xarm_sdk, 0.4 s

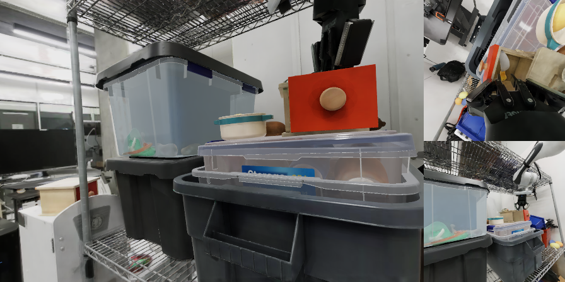R 679 -179 329, 15 10 -98, 81 55 18, 32. Camera 273 -242 260, 77 64 -2, 64 -77 -6
arm.set_servo_cartesian([678.8, -178.8, 329.1, 169.5, -0.1, 124.1])
arm.set_gripper_position(311)

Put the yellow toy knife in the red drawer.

arm.set_servo_cartesian([671.7, -176.7, 350.6, 163.8, 1.3, 124.0])
arm.set_gripper_position(309)
